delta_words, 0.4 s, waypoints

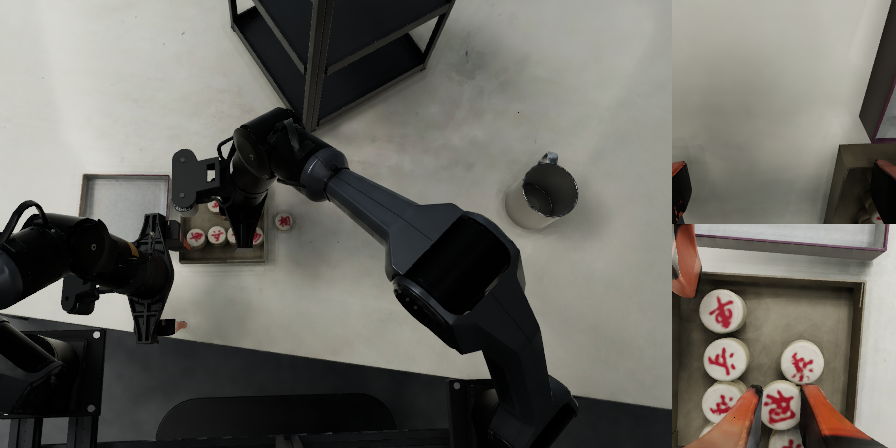R -73 819 257, -26 96 -4, -6 3 100, 24. L -141 828 145, 32 95 3, -2 -3 100, 100. Camera 858, 9 96 28, 100 -9 0

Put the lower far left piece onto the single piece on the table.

R right 54 up 3 near 6 tipleft 1 close 11 L left 1 down 2 near 3 tipnear 2 tipleft 1
